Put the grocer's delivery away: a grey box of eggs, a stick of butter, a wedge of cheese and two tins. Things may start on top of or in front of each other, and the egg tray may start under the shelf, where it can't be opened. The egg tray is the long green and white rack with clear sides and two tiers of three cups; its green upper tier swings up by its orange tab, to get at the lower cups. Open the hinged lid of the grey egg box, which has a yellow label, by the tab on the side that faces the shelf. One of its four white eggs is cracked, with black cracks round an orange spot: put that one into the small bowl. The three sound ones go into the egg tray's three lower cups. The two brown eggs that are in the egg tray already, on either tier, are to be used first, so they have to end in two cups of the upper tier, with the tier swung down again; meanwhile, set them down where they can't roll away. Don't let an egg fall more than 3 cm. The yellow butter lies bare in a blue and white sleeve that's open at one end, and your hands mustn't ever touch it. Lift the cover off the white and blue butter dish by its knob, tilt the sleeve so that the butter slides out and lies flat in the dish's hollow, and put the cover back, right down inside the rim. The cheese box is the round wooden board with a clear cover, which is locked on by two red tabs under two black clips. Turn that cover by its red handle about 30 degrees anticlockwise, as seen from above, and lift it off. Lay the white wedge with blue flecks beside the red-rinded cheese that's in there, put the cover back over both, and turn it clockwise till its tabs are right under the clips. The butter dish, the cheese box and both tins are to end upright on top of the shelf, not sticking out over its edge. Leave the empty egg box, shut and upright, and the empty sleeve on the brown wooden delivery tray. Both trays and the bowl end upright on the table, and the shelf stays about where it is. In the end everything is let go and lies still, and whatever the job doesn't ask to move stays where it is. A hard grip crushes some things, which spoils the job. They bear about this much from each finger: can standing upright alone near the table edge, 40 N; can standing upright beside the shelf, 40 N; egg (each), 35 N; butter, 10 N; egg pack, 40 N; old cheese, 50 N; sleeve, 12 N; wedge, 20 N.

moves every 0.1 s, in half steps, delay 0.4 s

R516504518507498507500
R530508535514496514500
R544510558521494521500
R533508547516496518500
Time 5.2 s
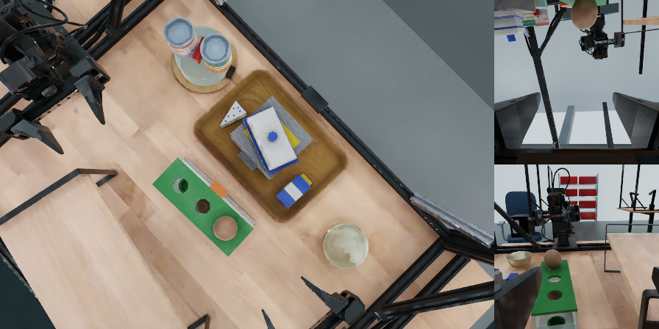C586 R429627267561497421421500439080 L512631203438504578422488439080

R541510564520494523500
R560516588530490530500
R567512606534490531500
R565518607535490532500
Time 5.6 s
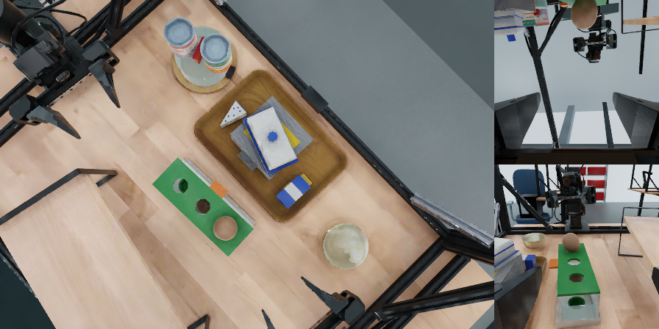C586 R435629275563511424423498436080 L512631203438504578422488439080

R564526609537488534500
R561532609535488535500
R561536609537486537500
R551540593533488532500
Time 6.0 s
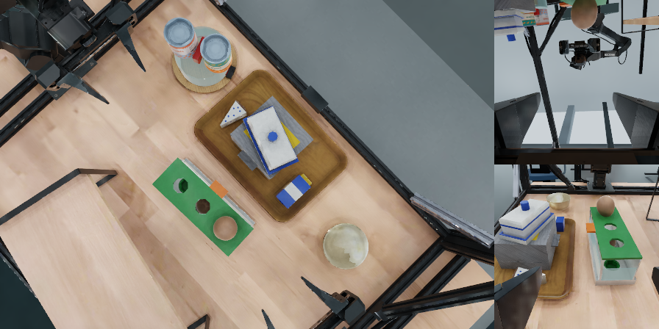C586 R447631293564540434429498430080 L512631203438504578422488439080

R541546581528490528500
R526542551520494520500
R514538528516496513500
R506520508507498507500
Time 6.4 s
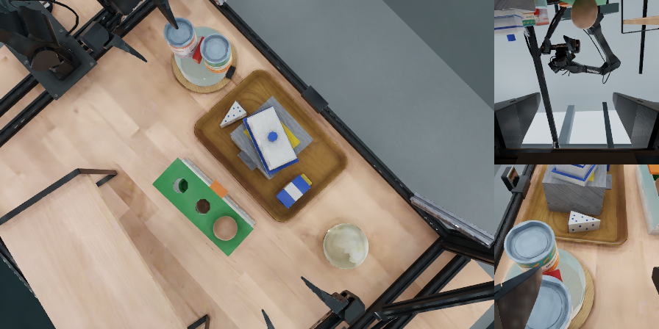C586 R459639314554570453436498423080 L512631203438504578422488439080

R500508503
hold
hold
hold
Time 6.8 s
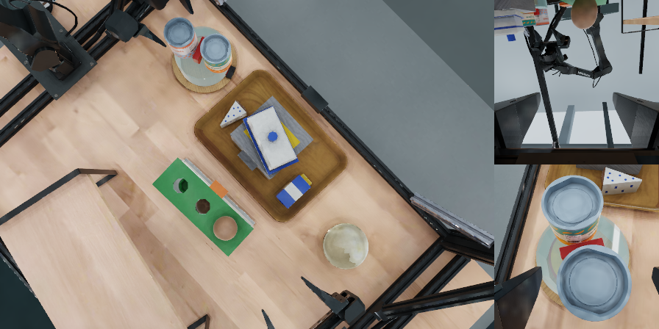C586 R464647324546582465439501421080 L512631203438504578422488439080

hold
R500514497
R501526496501502499500
R501538496
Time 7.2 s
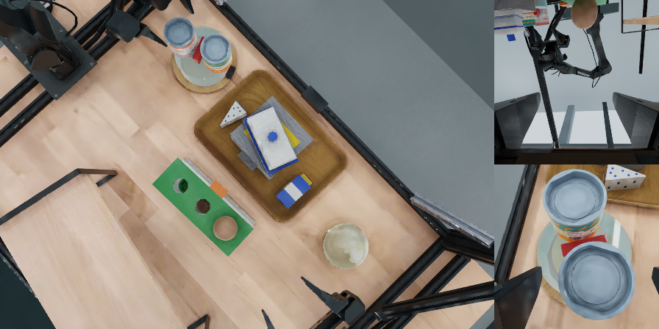C586 R463647324545582466440500420080 L512631203438504578422488439080

R501544499
R500536500
R500526500
R500520500
R500518500
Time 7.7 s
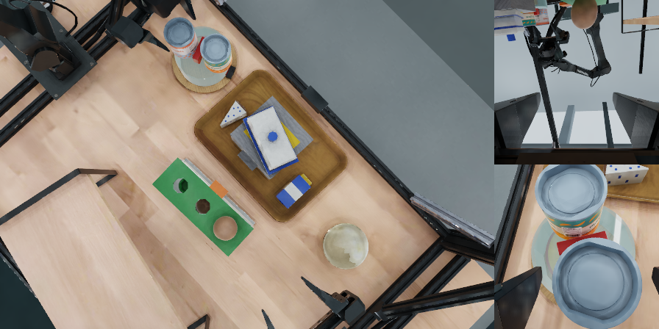C586 R464653323546582466439501421080 L512631203438504578422488439080

R500510503500500500465
R500502503500500500465
R500500500500500500477
R501500499500500500485
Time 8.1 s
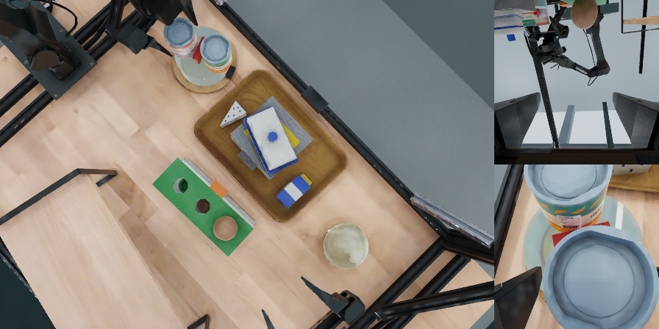C586 R464658323546582466439501421080 L512631203438504578422488439080

R501500501500500500485
R500500500500500500485
R499482499
R497462497
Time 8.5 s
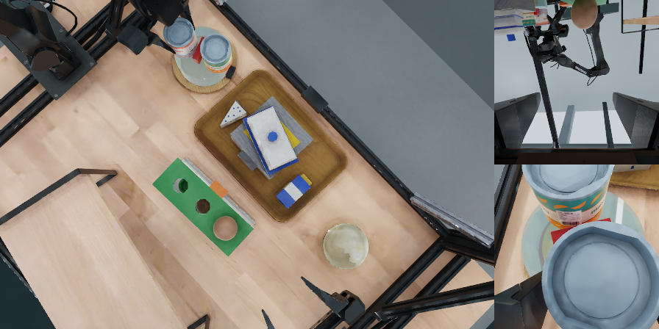C586 R464659324545582466439501421061 L512631203438504578422488439080

R496440482500506497490
R490432465500510500490
R479430434500512500490
R472432412500512500490
R467444397500514500490
R466450393500514500490
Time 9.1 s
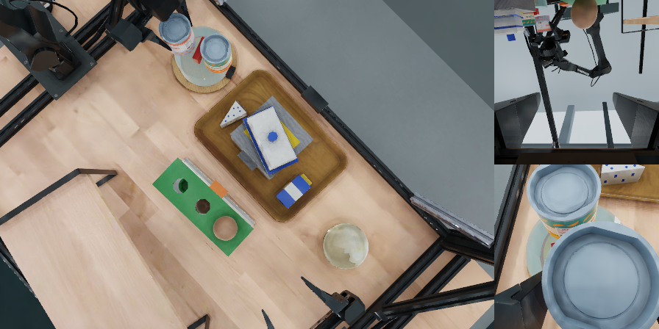C586 R463650321545582465437501422061 L512630203438504578422488439080

R463458390499514501490
R464460391500512500490
R464464388500514500490
R464466386499514499490
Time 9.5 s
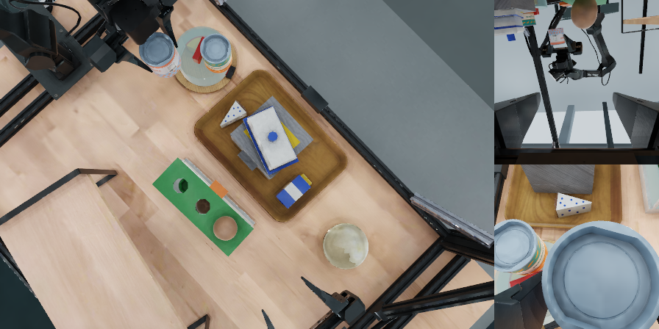C586 R458638303541582461430501429061 L512630203438504578422488439080

R463470384499514499490
R464472386500514500490
R464476386500514500490
R466476384499512501490
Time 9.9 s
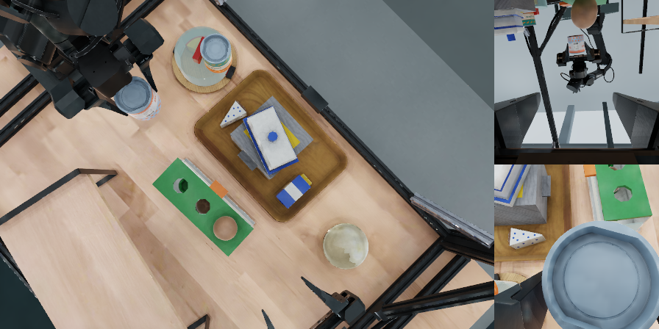C586 R450630280537582457423501436061 L512630203438504578422488439080

R464478383500512500490
R463480384500514500490
R462484383499514499490
R464484383499514499490
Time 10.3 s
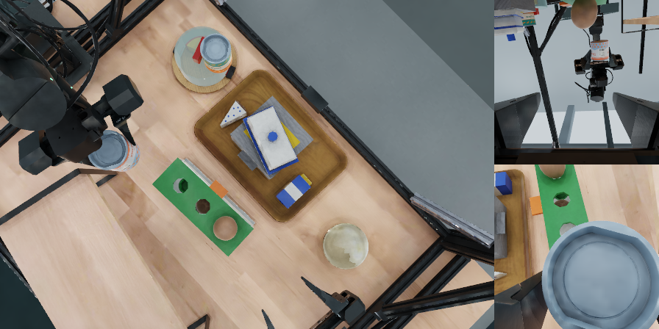C586 R443625257532582453417501444061 L512630203438504578422488439080

R463488381499514501490
R464492383500514500490
R464500383500514500490
R464502383500514500490
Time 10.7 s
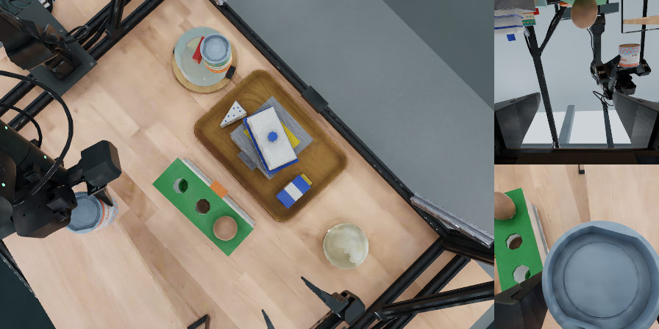C586 R436622233528582450412501453061 L512630203438504578422488439080

R466514390500512500490
R469524398500512500490
R477538424500510500490
R486546446499508499490
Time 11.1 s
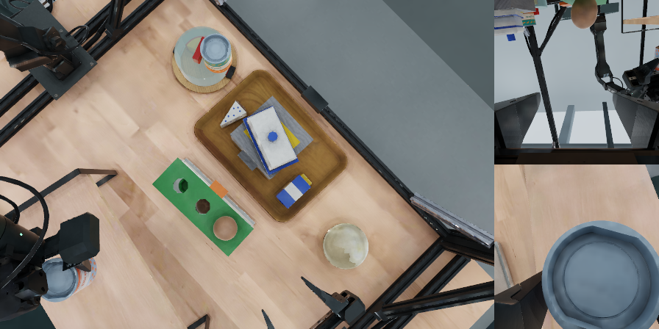C586 R428621209522582447407501462061 L512630203438504578422488439080

R493548473499506499490
R496546487
R499532496
R501524499
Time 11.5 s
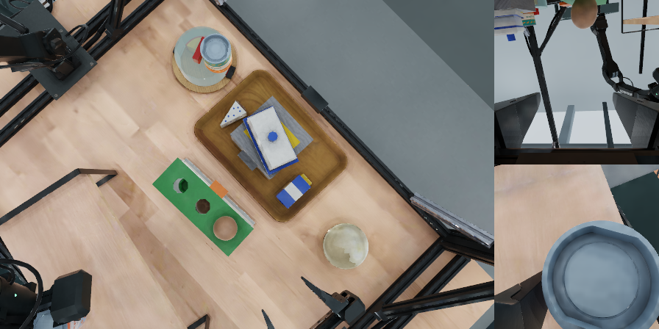C586 R423627192518582446405500469061 L512630203438504578422488439080

R500510500
R501504501
hold
hold
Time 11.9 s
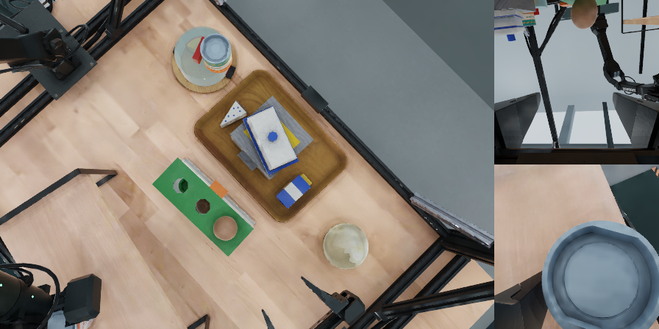C586 R422636189517582445404501471061 L512631203438504578422488439080

R500498500500500500520
R500502500501500501520
R500478500500500500516
R501456501
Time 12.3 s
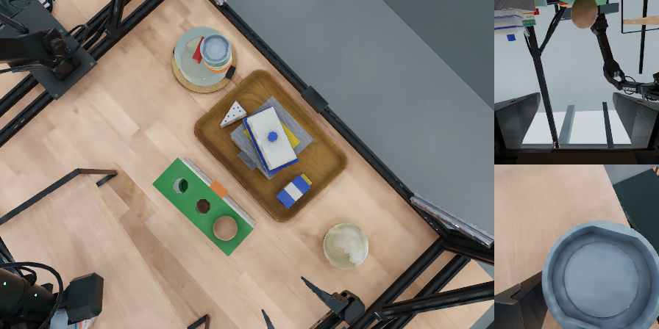C586 R422637189517582445404501471061 L512631203438504578422488439080

R500430503
R501424507
R511430528500496500500
R521446547501492501500
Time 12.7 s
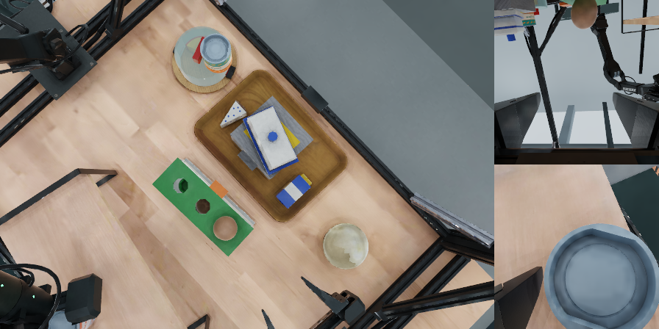C586 R422634189517582445404501471079 L512631203438504578422488439080

R538460578501490501500
R548470599500490500500
R555486614500490500500
R555498614501490501500
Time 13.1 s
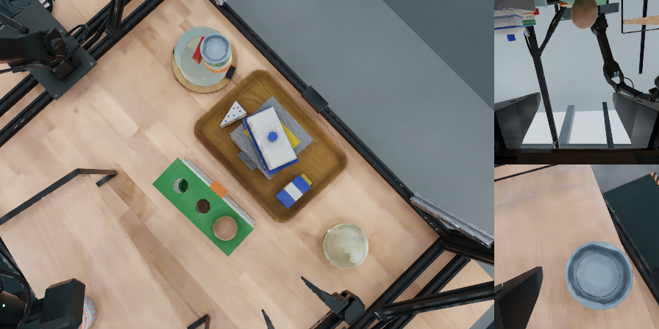C586 R423620193518582445405501470079 L512631203438504578422488439080

R554504616501490501500
R554508616501490499500
R554512616501488499500
R555514614500488500500
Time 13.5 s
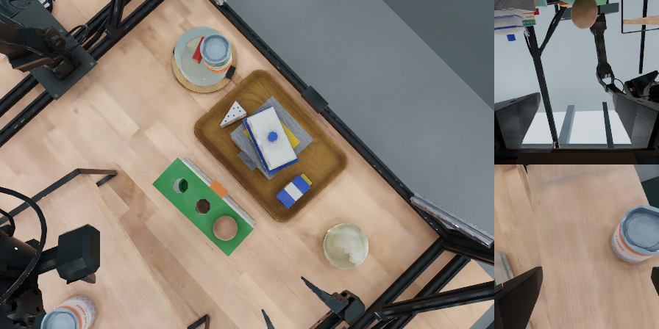C586 R433615212522582447407500463079 L512631203438504578422488439080

R555516614500490500500
R555516614500490500500
R553520614500490500500
R551522613500490500500
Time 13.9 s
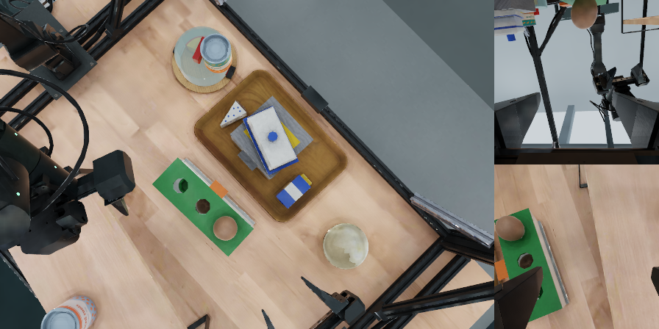C586 R444616236526582449410501456079 L512631203438504578422488439080

R553524612500490500500
R555526612500488500500
R554530613500488500500
R553532612501490499500
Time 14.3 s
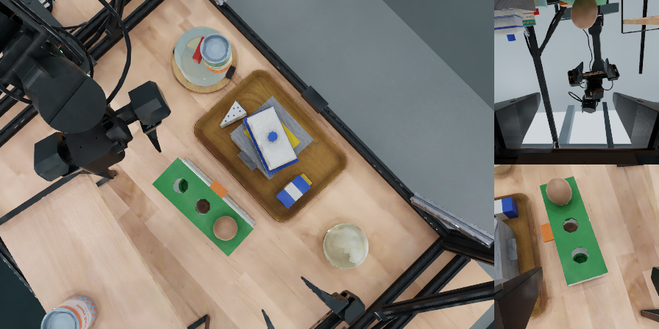C586 R454619256529582451413500450079 L512631203438504578422488439080

R551538610500490500500
R551542610500488500500
R551550605500490500500
R550554603500490500500
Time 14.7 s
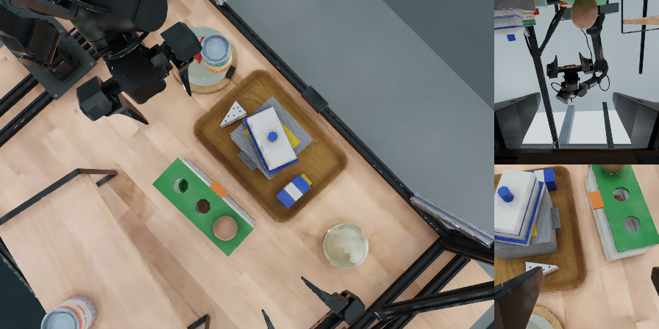C586 R466625282533582453418501442079 L512631203438504578422488439080

R541564583501490501500
R531564565500490500500
R518556535
R510544518
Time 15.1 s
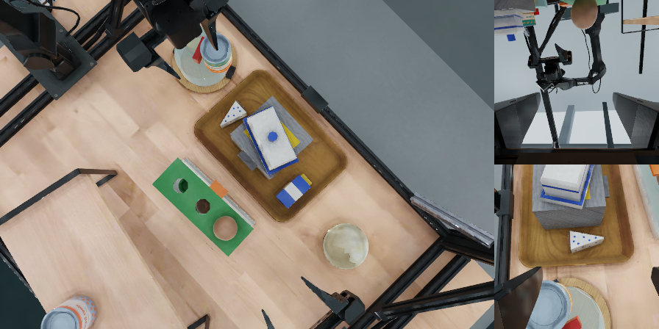C586 R476634304537582456423501437079 L512631203438504578422488439080

R501522504
R500508503
hold
hold
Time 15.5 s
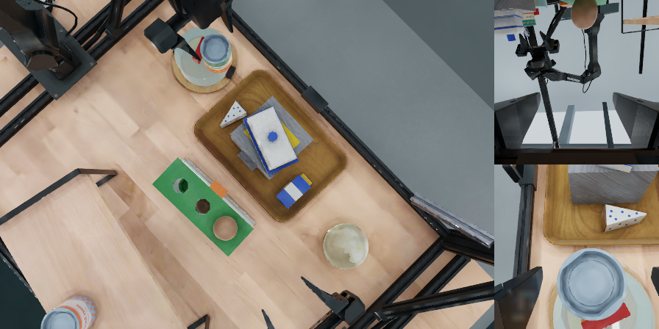C586 R482645315539582458426501432079 L512631203438504578422488439080

hold
R501514499500498500500
R501524499
R500538500
R501540501
R500534500
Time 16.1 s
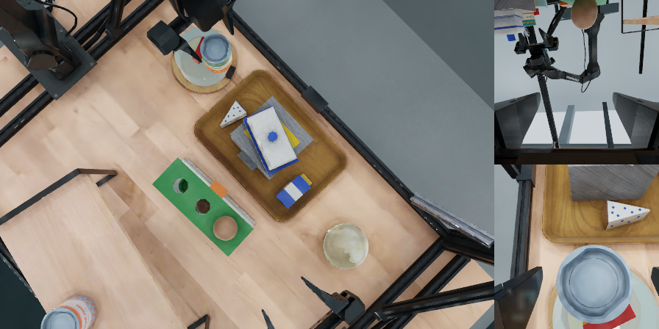C586 R482648315539582458426501433079 L512631203438504578422488439080

R500526500
R500520500
R499518501
R499510501499498501467
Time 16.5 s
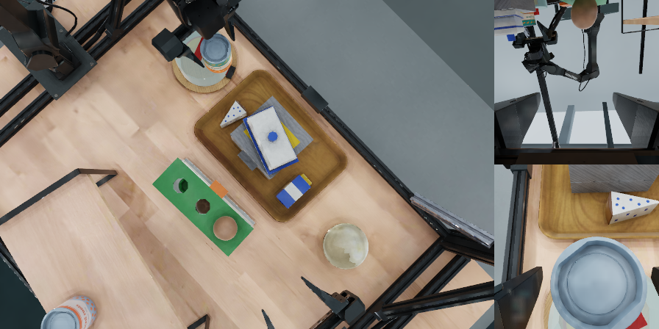C586 R482654315539582458426501433079 L512631203438504578422488439080

R500504500499498501467
R499500501500500500478
R500500500500500500486
R500500500500500500486
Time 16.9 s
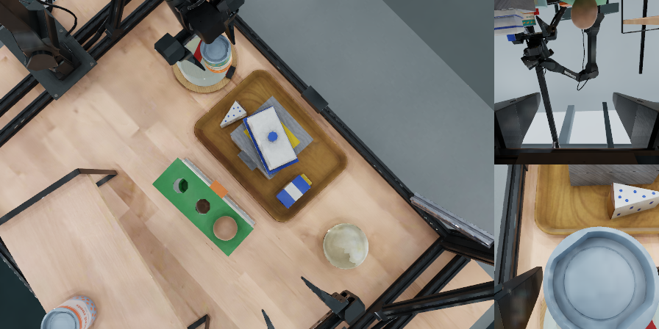C586 R482658315539582458426501432074 L512631203438504578422488439080

R500500500500500500486
R499480499
R497460497
R491440480500504500490
R486432463
R476430431500506500490
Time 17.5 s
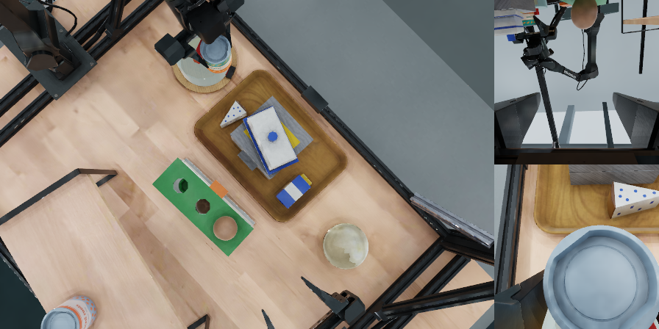C586 R482658315539582458427501432061 L512631203438504578422488439080

R467436408500508500490
R462444394500510500490
R460450390500508500490
R459458388500508500490
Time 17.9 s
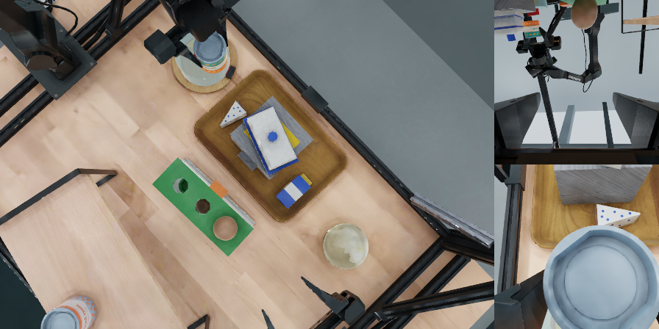C586 R480648311538582457425500434061 L512631203438504578422488439080

R459460386500508500490
R459464386500508500490
R459464386499506499490
R459468386499508499490
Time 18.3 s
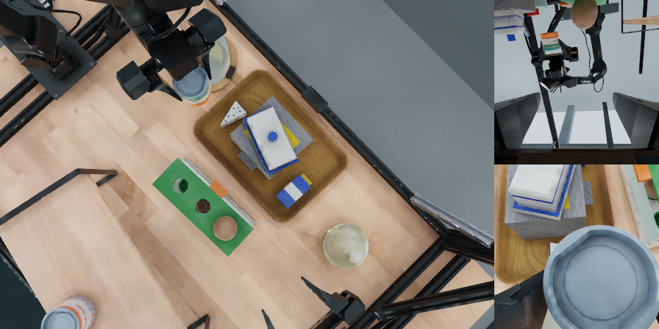C586 R473636288535582455421500439061 L512631203438504578422488439080

R459472386500508500490
R460476384499508501490
R459476383500508500490
R457480384500506500490
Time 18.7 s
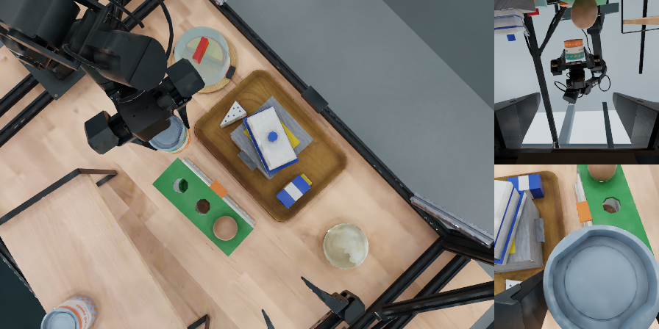C586 R464629265533582453417500444061 L512631203438504578422488439080

R459482383499508499490
R459488383499508499490
R457492381499508501490
R460504387500508500490
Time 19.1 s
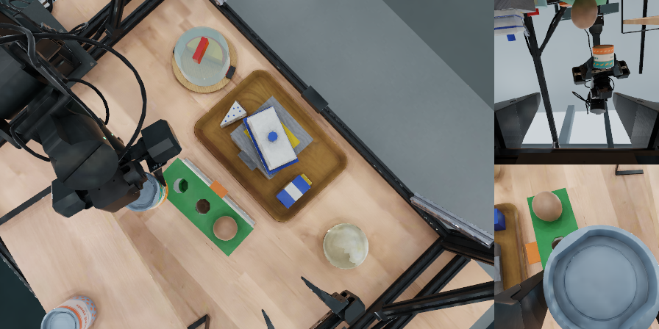C586 R457625244529582451414500449061 L512631203438504578422488439080

R463514393500506500490
R470528417500506500490
R480540441500504500490
R493542470
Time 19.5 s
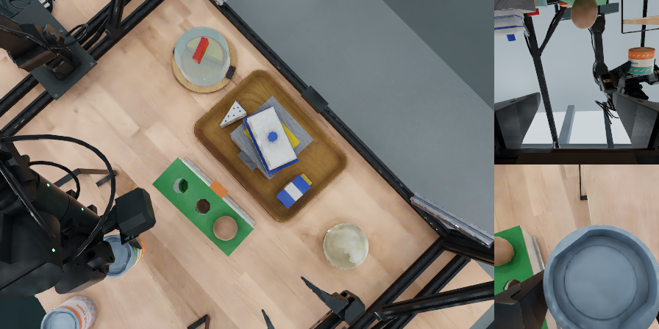C586 R447623217526582449411500454061 L512631203438504578422488439080

R496544487
R499536496
R500526497
R501508499
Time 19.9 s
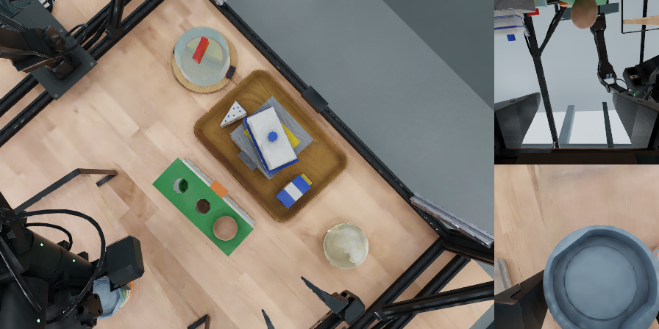C586 R442629203524582448409500458061 L512631203438504578422488439080

hold
hold
hold
R503500500500502500520
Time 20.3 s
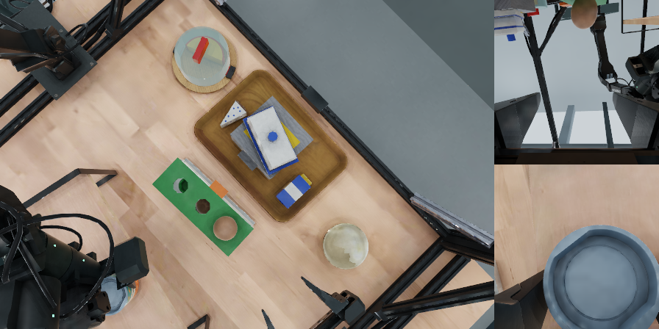C586 R442636201524582448409500458061 L512631203438504578422488439080

R500502500500502500520
R499480501500500500515
R500458503
R501436501
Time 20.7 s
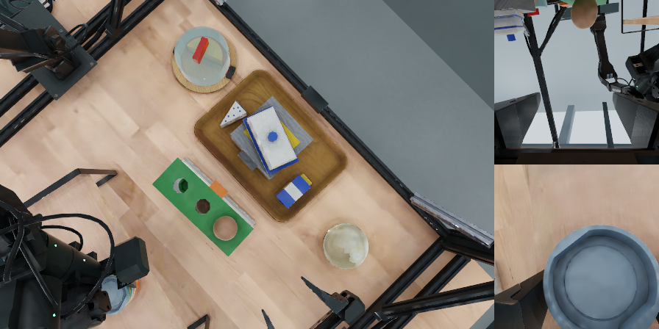C586 R442636201524582448409500458061 L512631203438504578422488439080

R504430504
R517440517500492500500
R530452530501488501500
R552466552501482501500
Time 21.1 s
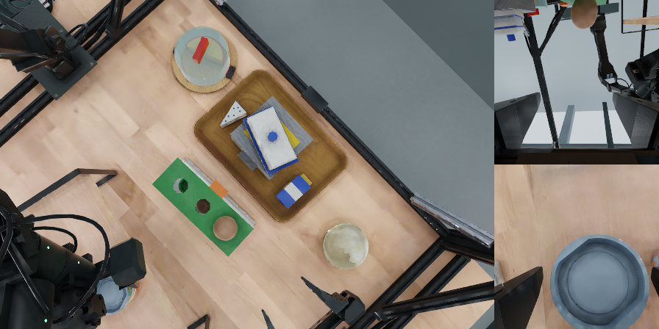C586 R442631201524582448409500458079 L512631203438504578422488439080

R571474571501478501500
R582488582503474503465
R586500586503474503465
R586504586501474501477
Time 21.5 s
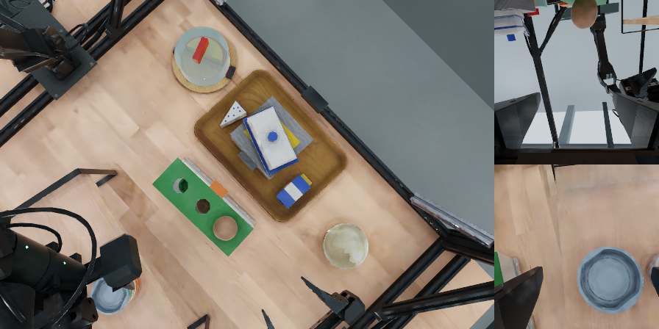C586 R446620206527582450412500452079 L512631203438504578422488439080

R589508586501476501495
R586512586503476503500
R586516586503474503500
R585520585501474501500
